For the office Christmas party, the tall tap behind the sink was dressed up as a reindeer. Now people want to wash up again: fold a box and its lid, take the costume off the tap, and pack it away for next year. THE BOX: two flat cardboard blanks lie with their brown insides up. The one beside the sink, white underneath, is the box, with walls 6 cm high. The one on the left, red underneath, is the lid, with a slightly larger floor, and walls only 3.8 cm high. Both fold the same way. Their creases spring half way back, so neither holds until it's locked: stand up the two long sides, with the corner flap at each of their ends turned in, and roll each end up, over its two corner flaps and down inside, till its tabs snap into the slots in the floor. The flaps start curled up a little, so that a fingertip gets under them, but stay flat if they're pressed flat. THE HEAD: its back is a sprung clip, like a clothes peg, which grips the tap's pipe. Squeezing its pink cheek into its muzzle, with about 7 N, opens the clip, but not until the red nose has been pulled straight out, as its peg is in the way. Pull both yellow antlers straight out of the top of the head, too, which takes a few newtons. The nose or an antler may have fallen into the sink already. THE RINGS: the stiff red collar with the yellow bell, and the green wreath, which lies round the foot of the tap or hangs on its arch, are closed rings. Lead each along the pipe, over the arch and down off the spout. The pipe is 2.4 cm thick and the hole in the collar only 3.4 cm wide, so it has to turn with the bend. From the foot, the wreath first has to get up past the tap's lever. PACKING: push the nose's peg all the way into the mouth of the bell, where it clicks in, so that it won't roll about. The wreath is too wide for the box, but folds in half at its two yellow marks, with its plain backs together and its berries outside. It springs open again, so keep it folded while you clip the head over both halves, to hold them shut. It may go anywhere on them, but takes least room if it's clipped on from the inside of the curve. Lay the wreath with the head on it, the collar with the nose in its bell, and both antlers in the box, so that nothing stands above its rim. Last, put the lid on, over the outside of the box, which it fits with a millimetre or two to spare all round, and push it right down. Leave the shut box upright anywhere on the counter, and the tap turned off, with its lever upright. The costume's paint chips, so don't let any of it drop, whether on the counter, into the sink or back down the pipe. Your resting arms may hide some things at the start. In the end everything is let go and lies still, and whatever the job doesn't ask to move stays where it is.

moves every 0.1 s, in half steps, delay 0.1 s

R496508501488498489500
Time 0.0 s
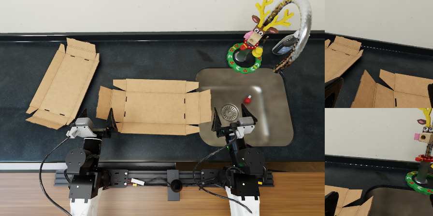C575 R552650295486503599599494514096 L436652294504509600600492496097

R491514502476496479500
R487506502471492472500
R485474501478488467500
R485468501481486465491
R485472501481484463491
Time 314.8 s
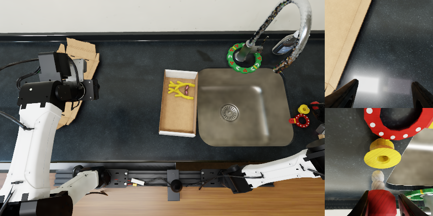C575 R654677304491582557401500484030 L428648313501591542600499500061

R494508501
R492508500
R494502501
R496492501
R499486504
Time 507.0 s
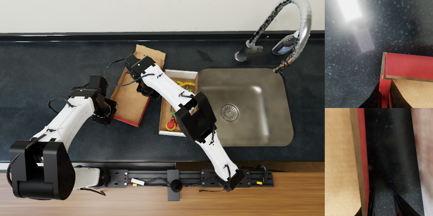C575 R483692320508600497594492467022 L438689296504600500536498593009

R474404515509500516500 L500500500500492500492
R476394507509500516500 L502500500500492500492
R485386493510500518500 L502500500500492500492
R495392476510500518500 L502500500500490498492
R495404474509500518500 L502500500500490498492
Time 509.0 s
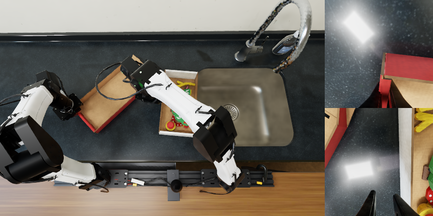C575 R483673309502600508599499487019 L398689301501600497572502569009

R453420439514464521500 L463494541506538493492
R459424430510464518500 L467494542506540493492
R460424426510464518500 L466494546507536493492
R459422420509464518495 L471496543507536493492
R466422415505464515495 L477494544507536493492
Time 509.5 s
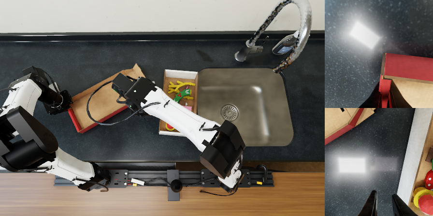C575 R479669296500599511600499509016 L388689305500600495586502550009

R469424410503464513500 L476494546507538493492
R473428405502462511500 L480496549507540493492
R475428405502462513500 L484494550507540493492
R477432416501466515500 L490496547508536491492
R475438415503462517500 L496496550508540491492
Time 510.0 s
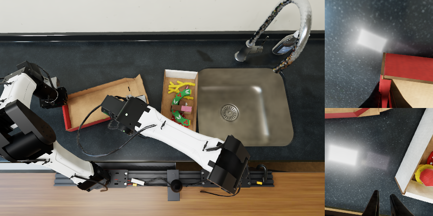C575 R477664278503599510594494533013 L382689310499600495596502526009

R471444412505456517500 L499494555508546491492
R460452416506450522495 L508496559508550491492
R447460428507448526495 L520496561508554491492
R432468455509452535500 L535496560508556491492
R423476468511452537500 L549496561508558491492
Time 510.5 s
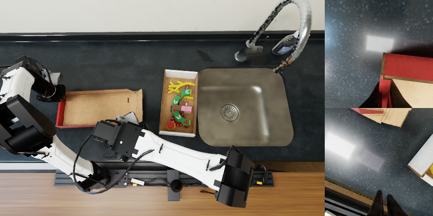C575 R472665267498599513583495555007 L380689315499600494600502501009

R423482478510456539500 L560498557508554491492
R429482477509458535500 L561498553506548491492
R441476478508464530500 L554498546506540491492
R452476476505472526494 L551500541506532491492
R460480475501478523494 L548500536506526489492
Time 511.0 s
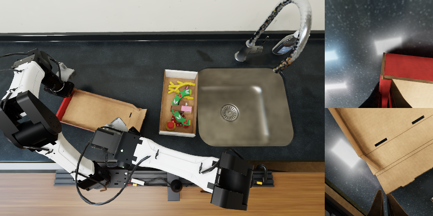C575 R461672266480596519569500572000 L387689321497600494595501469009

R466480477500482520500 L546500534506522489492
R468478477500484520500 L545500532508518489492
R468476477500486520500 L541500529508514489492
R468474477498486520500 L542500525506512489492
R466472477498488518500 L542500525506512489492
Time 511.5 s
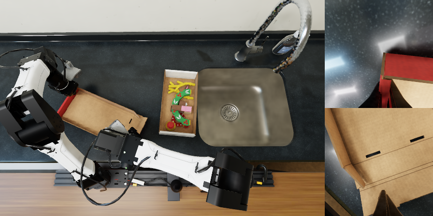C575 R459676266477595520565500576000 L390689323496600494591501460009

R466472477498488518500 L542500523506512489492
R466472477498488518500 L540502523506510489492
R470470477497490516500 L534500521508506491492
R472466478497490516500 L535500519509504494492
R472466478497490516500 L535500519509504494492
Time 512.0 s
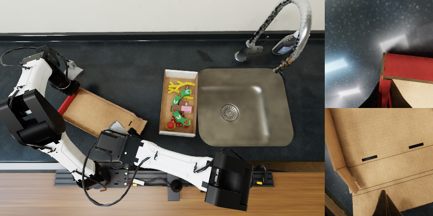C575 R459678266475595520564500577000 L392689323495600494589502455009

R472466478497492516500 L535500519508504491492
R472464478495492515500 L533500519508502491492
R470464477497492516500 L533500519508502491492
R470462477496492518500 L533500519508502491492
R470464477494492517500 L533500519506502491492
R472464478495492515500 L533500519506502491492
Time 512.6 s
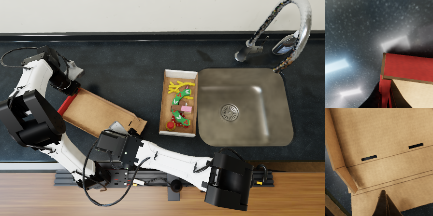C575 R459678266475595520563500577000 L392689324494600495589503455009

R472462478495492515500 L529500516506502491492
R472462478495492515500 L523498515506500491492
R470462477494492517500 L522500513506500491492
R470462477494492517500 L522498513506500491492
R472462478495492515500 L520498512506500491492
R472462478495492515500 L520498512506500493492
R472462478495492515500 L520498512506500493492
R470462477495492515500 L520498512506500493492
R470462477494492517500 L522500513506500491492
R471462480495492515500 L522498513506500491492
R473462482495494515500 L520498512506500493492
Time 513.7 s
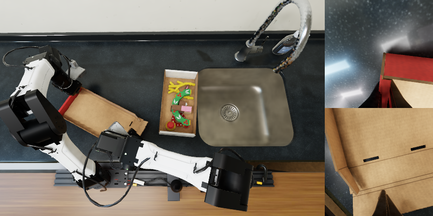C575 R458678266475595520563500578000 L393689324494600496589503454009

R473462482495494515500 L520498512506500493492
R473462482495494515500 L520498512506500493492
R473462482495494515500 L520498512506500493492
R473462482495494515500 L520498512506500493492
R475464485497494516500 L516498510504500493492
R475464491499496514500 L513498507504498493492
R482466496500498512500 L511498506503498495492
R485470501500498510500 L505498503503498495492
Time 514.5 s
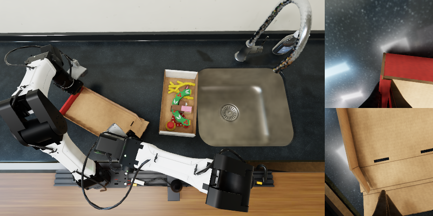C575 R457677263472594518561503579000 L395689325495600497588502453009

R487472502500498510500 L505498503503498495492
R487472502502500509500 L505498503503498495492
R487472503502500509500 L505498503503498495492
R489472504502500509500 L505498503503498495492
R489474504502500509500 L505498503
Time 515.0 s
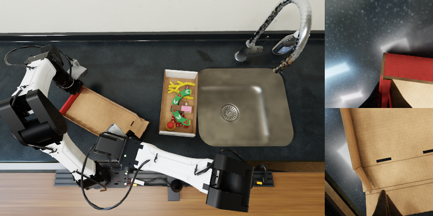C575 R457677263472594517561504579000 L395689325496600497588502453009

R489474504502500509500 L504498501
R489474504502500509500
R489474502502500509500
R489474502502500509500
R489476502500500508500
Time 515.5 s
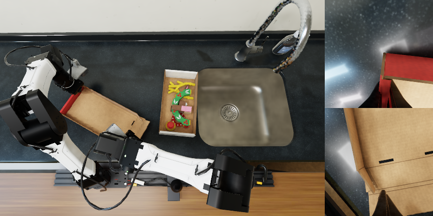C575 R456676263471594517561504579000 L396689326497600498588502453009

R489482502501500506500
R491482502501500506500
R491482502501500506500 L498496500
R491484502
R491484502 L498496500
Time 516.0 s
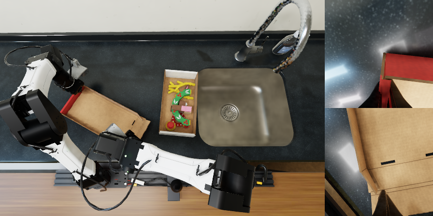C575 R456676263470594517561505579000 L396689326498600499588501453009

R491484502 L496496499
R491484502 L496496499
R493484503 L498496500
R493484503
R495488503 L498496502
R498492502 L496496501
R498494502 L496496501
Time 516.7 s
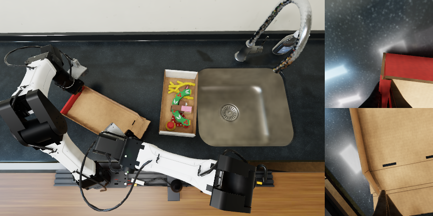C575 R455674263469593517561506579000 L396689326498600499588501453009

R498494502 L496496501
R498494502 L498496502
R498494502 L498496502
R498494502 L498496502
R498494502 L498498502
R500496502 L498496502
L496496501
L496496501
L498496502
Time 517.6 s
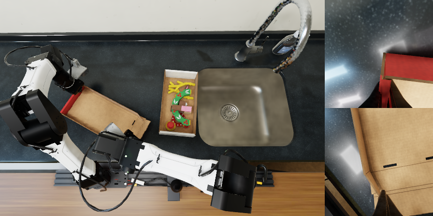C575 R455674263468593518561506579000 L396689326498600499588501453009

L498496502
L498496502
R491514486500488500500 L498496502
R479528471500478502500 L498496502
R476544456498468500500 L496498501
R485566446495464495500 L496498501
R501586457495472487500 L496496501
R517604469493482482500 L498496502
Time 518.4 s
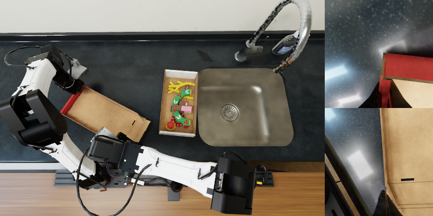C575 R447672259457589514549510587000 L396689326498600499588501453009

R522612480494490480500 L498496502
R526610483496494481500 L498496502
R530590492496496481500 L498496502
R535574497496496481500 L498496502
R537560510495496483500 L498498502
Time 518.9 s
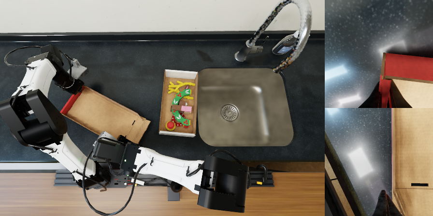C575 R447681258457589511544510589000 L396689326498600499588501453009

R539558520495498483500 L496496501
R543556529497500483500 L496498501
R544556534497500485500 L498496502
R533554529495500485500 L498496502
R519548524495498487500 L498498502
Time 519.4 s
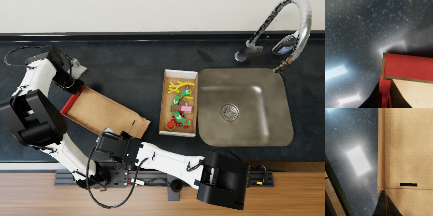C575 R449682262458590511543509590000 L396689326498600499588501453009

R508546522495498487500 L496496501
R499544524497498487500 L496496501
R500540518497500487500 L498496502
R506538511496500489500 L498498502
R515522505496500489500 L498496502
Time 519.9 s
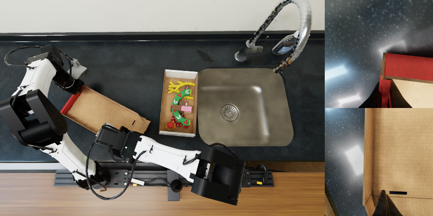C575 R448683266459590511542509590000 L396689326498600499588501453009

R520506504496500489500 L498496502
R521488508496500489500 L496498501
R516472511499500494500 L496496501
R525476536505490495500 L498496502
R538484555511480494500 L498498502
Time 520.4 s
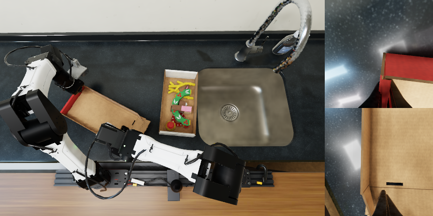C575 R451681266464593509542508591000 L397689326498600499588501453009

R548496573516470491500 L498496502
R554506574519464488500 L498496502
R559512571520458484500 L496498501
R562514568518456483500 L496496501
R562516566518454483500 L498498502
